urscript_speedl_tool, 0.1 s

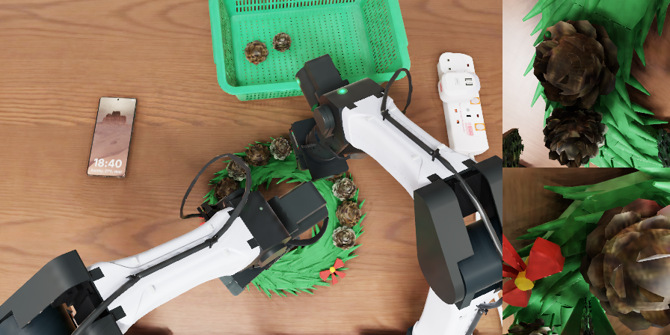R 103 856 290, -21 98 -3, 33 4 -94, 0. L 14 825 124, 1 100 1, 76 -1 65, 83. Camera 899, 1 95 32, 100 -1 0

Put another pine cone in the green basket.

speedl(in_tool([0.000, 0.000, 0.000, 0.00, 0.00, 0.00]), a=5) # right
rq_move(255) # right
speedl(in_tool([-0.001, 0.004, -0.002, 0.00, 0.00, 0.00]), a=5) # left
rq_move(26) # left
